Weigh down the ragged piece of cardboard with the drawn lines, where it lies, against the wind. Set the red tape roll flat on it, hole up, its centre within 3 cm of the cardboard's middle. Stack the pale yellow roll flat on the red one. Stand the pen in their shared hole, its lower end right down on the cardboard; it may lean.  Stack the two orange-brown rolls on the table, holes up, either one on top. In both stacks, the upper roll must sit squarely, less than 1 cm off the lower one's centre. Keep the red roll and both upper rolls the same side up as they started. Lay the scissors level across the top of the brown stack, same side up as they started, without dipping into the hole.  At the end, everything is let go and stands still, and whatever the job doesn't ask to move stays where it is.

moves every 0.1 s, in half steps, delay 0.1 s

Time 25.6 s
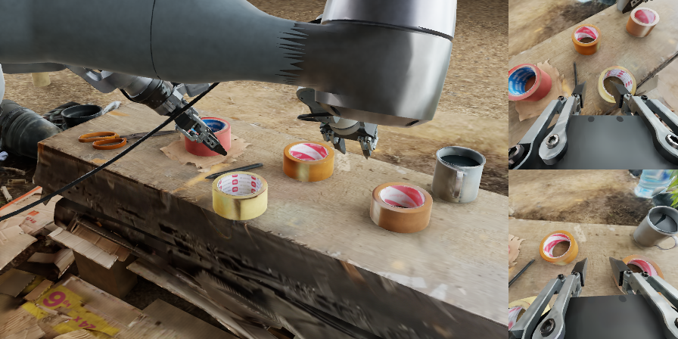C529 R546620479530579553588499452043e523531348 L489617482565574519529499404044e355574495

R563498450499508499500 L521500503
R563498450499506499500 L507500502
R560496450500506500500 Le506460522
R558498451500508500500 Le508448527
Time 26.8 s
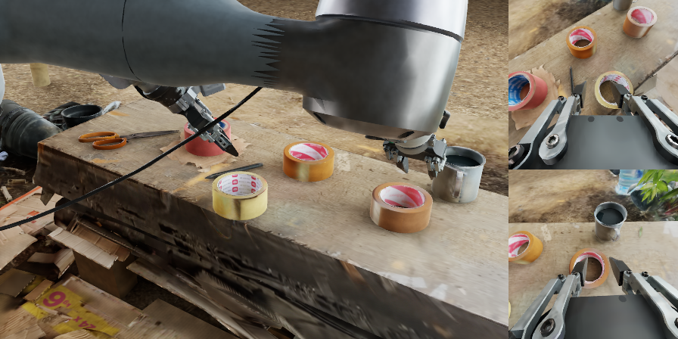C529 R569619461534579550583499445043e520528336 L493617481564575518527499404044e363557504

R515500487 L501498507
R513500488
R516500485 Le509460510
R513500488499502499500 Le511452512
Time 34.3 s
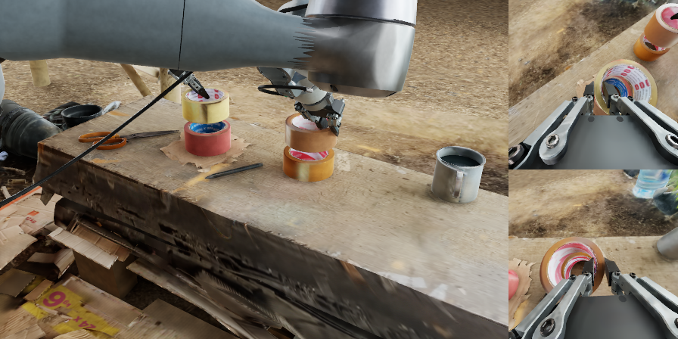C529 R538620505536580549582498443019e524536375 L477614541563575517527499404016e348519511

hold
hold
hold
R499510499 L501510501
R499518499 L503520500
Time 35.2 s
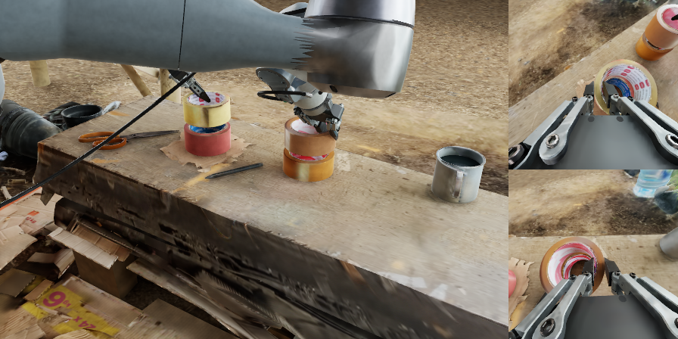C529 R537623505536579549582498443019e524537376 L478616542564575518527500404016e350520511

R499512496 L499518499e510498499
R499512499 L499516499e510496499
R500514500 L500514500
R500512497 L499510501
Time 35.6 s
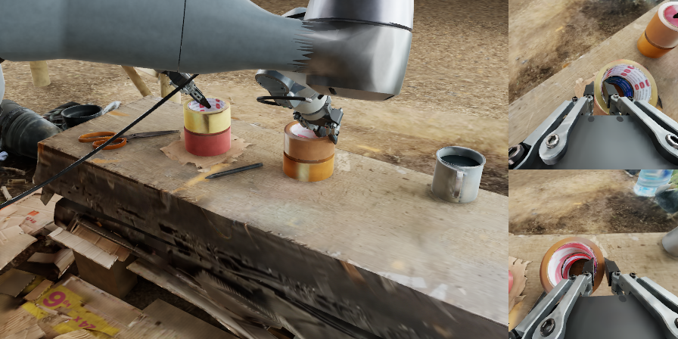C529 R537625505536579549582498443019e524538376 L478620542564575518527500404016e351520511

R500508497500500500518 L499508499500500500520
R501502499500500500518 L499506499500500500520
R501502499500500500516 L497506497499500501518
R502504496500500500505 L497506497499500501506
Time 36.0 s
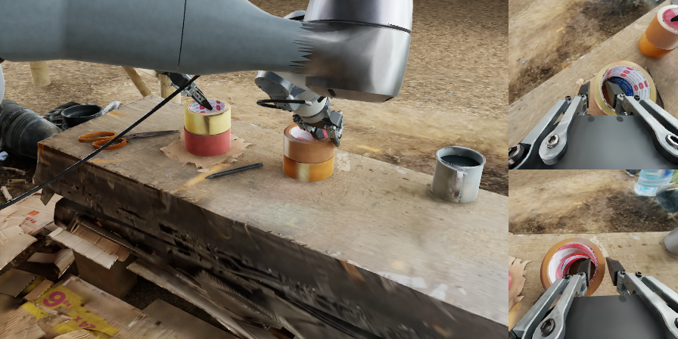C529 R537626505536579549582499443033e524538376 L478620542564575518527500404032e351521511

R502502496 L497506497
R502502496 L497506497
L499504499
hold
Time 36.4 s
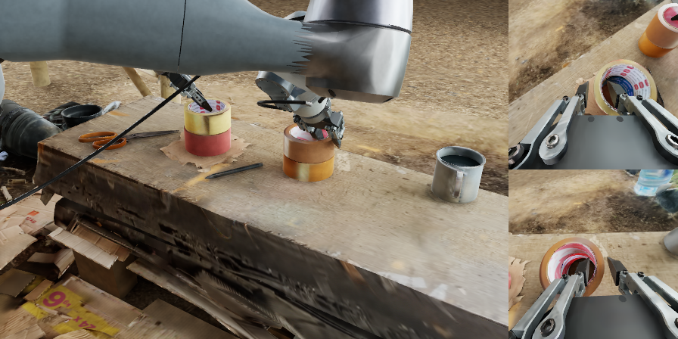C529 R537626505536579549582499443035e524538376 L478620542564575518527500404035e351521511

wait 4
R497478500 L499480499
R497456500 L497460500
R487440506498506504500 L491442502501500499510
R475442508494510508500 L481442503503500497510
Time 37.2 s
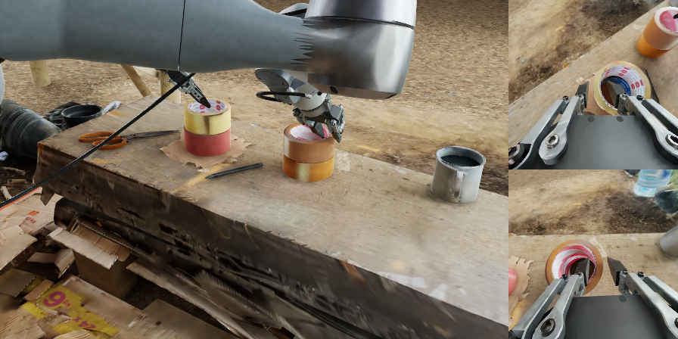C529 R537621504536580548581499442035e524537376 L477617542563576517527499404037e349519511

R451456517489516512500 L463462503503500497507
R436472519488522513500 L450480501502502496500
R428486521486524518500 L442500501
R431492518485526519500 L439510500500502497500
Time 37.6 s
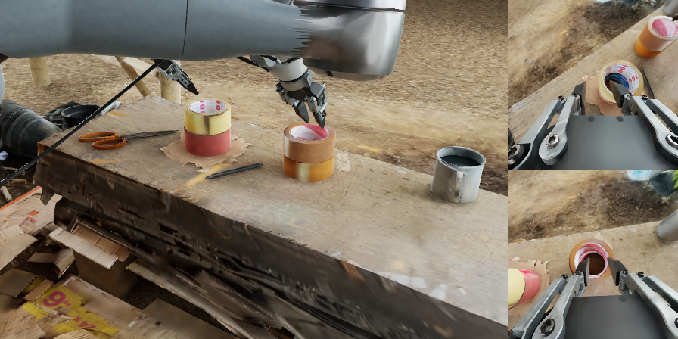C529 R527615505533587536573500431035e523535384 L469611543565574518527500404045e340516511

R434494519485528519500 L441520499
R432500520485528519500 L442528501502500496500
R439512516485526516500 L448536498
R447524515486524515500 L445546495500502497500
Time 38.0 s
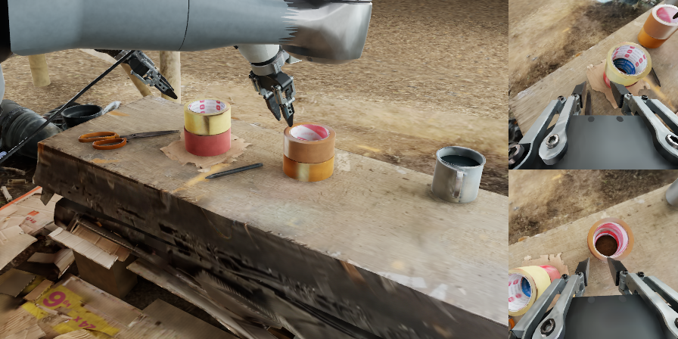C529 R513615508526595519558501418035e518536399 L457615544566572519527500404045e330517509

R458542510488520513500 L448546495
R467556508491516511500 L445548498
R476564503493514507500 L448546498500500497500e460530488
R480560502494510505500 L452542500e461530486
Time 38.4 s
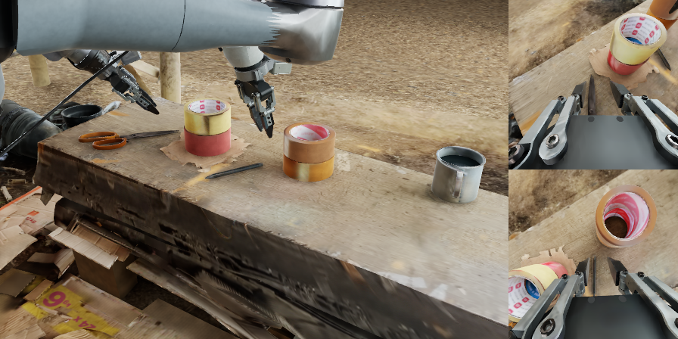C529 R505624510519598509547499412035e513540409 L447623544568571518526500403045e323520507

R486542502496506504500 L468530497
R491528502 L480518499500502497500
R493522504499504501500 L480516502
R493522501 L471522504
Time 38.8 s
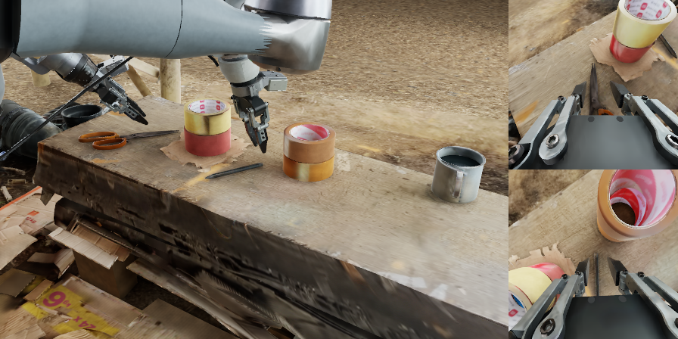C529 R502632510517598506544497410035e510543412 L441629544569570518525500403045e318524506

R493518501499502501500 L479518503
R496512501 L487510503
R497506503 L487508503
L489508502501500499500
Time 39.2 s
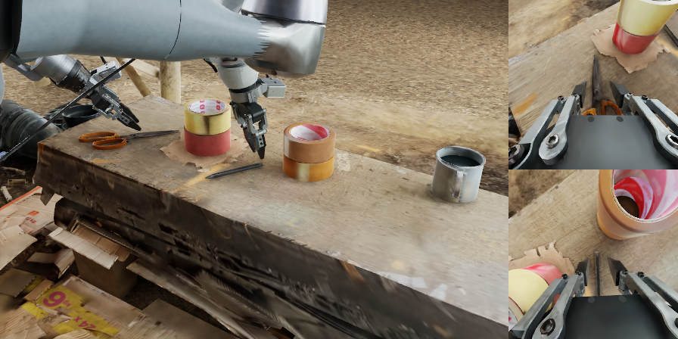C529 R502635510517598505543497410035e509545413 L437632544569570518525500403045e316525505

R496502501 L486510502
R496500501 L486512502
R496500501 L487510503
Re497510500 L491506502
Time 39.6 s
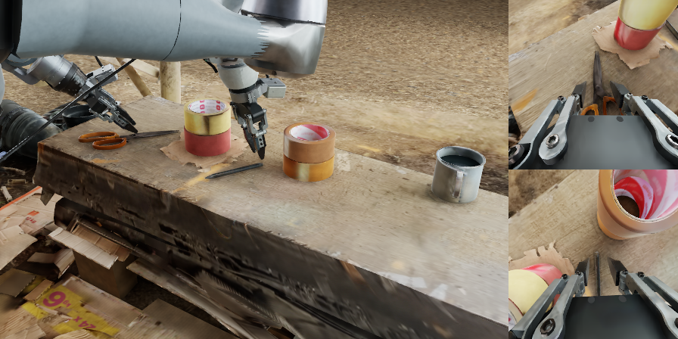C529 R502635510517598505542497410035e509545413 L435634544569570518525500403045e315525504

Re497510500 L494502502
hold
hold
hold
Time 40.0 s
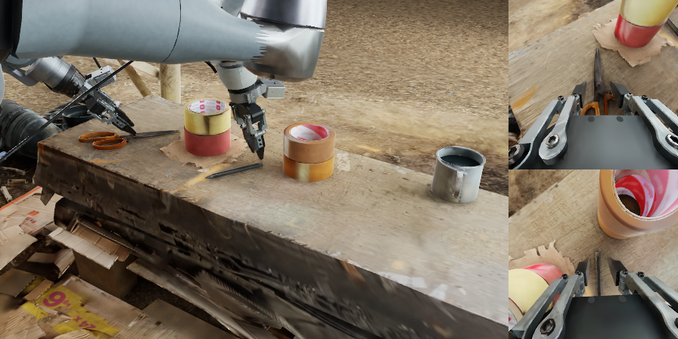C529 R501635510517599505542497409035e509546413 L434635544569570518525500403045e315526504

hold
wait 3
R500508500 L503504500
R500512500 L506510500
R499512499 L507512499
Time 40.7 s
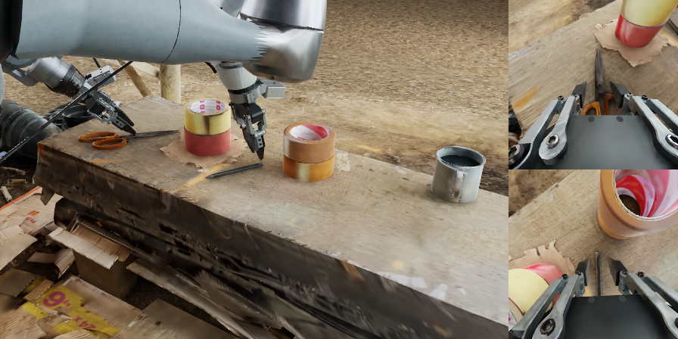C529 R501635510517598505543497410035e508546413 L434635545569570518526500403045e315526504

R501512499 L507512499
R500516500 L508512501
R501514499 L507510499
R500514497 L508508501
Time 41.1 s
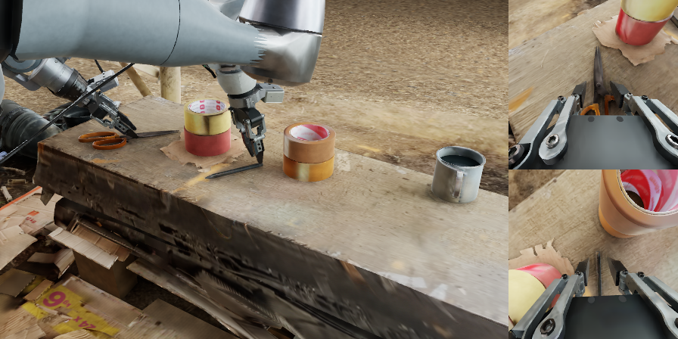C529 R501638510517599505543497410035e508547413 L435638544569570518525500403045e317527505

R501514499 L508510501
R501512499 L508508501
R501512499 L503510500
R503512500 L503510500
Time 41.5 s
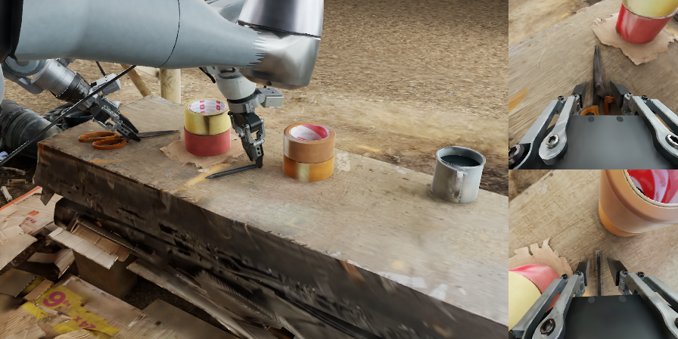C529 R500640510517599505543497410035e508548413 L436639545569570518525500403045e319528506

R501514499 L501514499
R500500500 L500500500
R500500500 L500500500500500500500
hold
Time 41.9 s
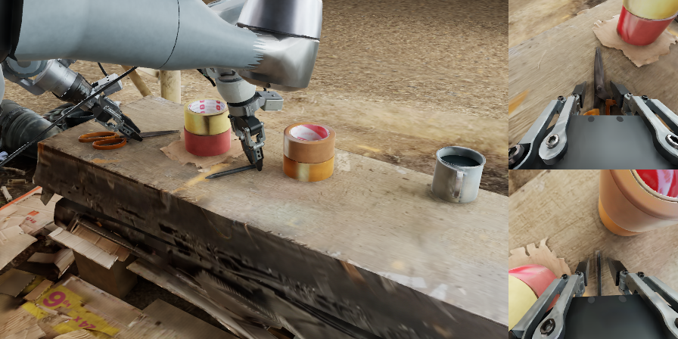C529 R500641510517599504543497410035e507549413 L437639545570569519525500403045e319528506

hold
R501506501
R504510502
R503514500
